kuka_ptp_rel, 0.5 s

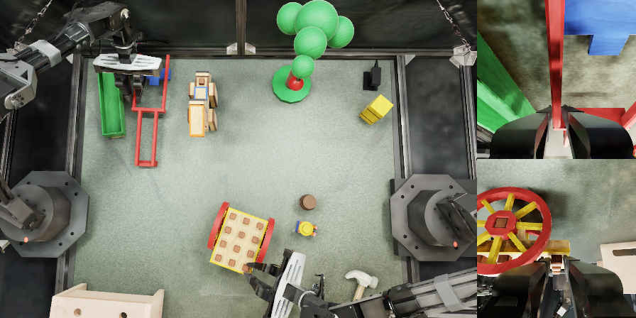R joints 30 10 30 -68 37 -77, -118 -25 101, 23 67 -71, -95 32 -1, 13. L joints 62 30 2 -12 88 -20, 283 267 41, -54 3 -84, -5 -100 0, 7. Camera 14 -3 861, 15 1 -99, 1 -100 0

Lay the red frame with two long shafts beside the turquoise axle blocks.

R: GRIP(0.0)
L: PTP_REL {A1 -0.78, A2 -3.14, A3 -0.47, A4 -0.22, A5 3.59, A6 -1.36}
L: GRIP(0.0)
